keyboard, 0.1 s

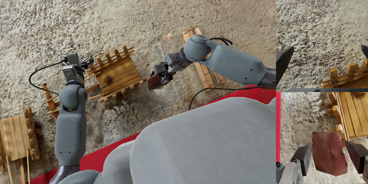R 78 995 248, -50 84 -22, -34 4 94, 54. L -287 952 371, -14 57 81, 99 -1 17, 101. Camera 1191, 0 98 19, 100 0 0

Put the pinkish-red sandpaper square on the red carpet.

R> d14 f1 s6 x2
